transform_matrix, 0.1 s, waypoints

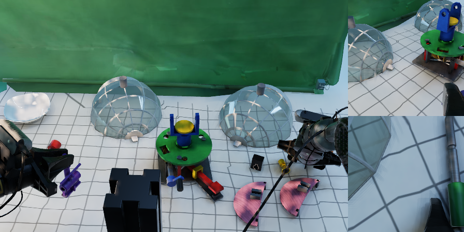R 464 -329 16, 56 -24 -79, -38 -93 1, 35. L 281 209 175, 73 -63 -26, -66 -75 -1, 10. Camera -228 -36 718, 76 5 -64, 6 -100 0
right matrix: 0.739 -0.379 0.557 0.464 -0.294 -0.925 -0.240 -0.329 0.607 0.014 -0.795 0.016; gripper: 0.035
left matrix: 0.190 -0.658 0.729 0.281 -0.178 -0.753 -0.633 0.209 0.966 -0.009 -0.260 0.175; gripper: 0.010

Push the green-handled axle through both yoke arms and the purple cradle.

right matrix: 0.733 -0.387 0.560 0.465 -0.308 -0.922 -0.234 -0.329 0.607 0.000 -0.795 0.017
left matrix: 0.193 -0.657 0.729 0.281 -0.177 -0.754 -0.633 0.210 0.965 -0.007 -0.262 0.174; gripper: 0.000
